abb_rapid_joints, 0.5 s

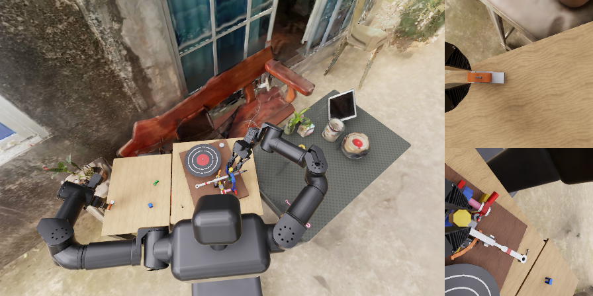R joints -95 -47 102 -90 -45 -10 84, 380 -89 207, -50 52 -69, 72 70 0, 20. L joints -11 107 -35 -95 62 52 -38, 283 629 75, 3 -1 -100, -34 -94 0, 16. Camera -93 -20 1300, 49 -3 -87, -9 -100 -2
T_ROB_R: MoveAbsJ [-95.0,-47.3,101.8,-90.1,-45.3,-10.1,83.5], vmax, fine, tool0;
T_ROB_R: g_MoveTo 19.8;
T_ROB_L: MoveAbsJ [-11.5,107.1,-35.1,-94.7,62.1,51.6,-37.5], vmax, fine, tool0;
T_ROB_L: g_MoveTo 15.7;

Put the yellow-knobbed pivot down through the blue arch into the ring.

T_ROB_R: MoveAbsJ [-94.1,-47.0,102.1,-89.5,-44.5,-11.0,82.9], vmax, fine, tool0;
T_ROB_R: g_MoveTo 12.4;
T_ROB_L: g_MoveTo 14.8;
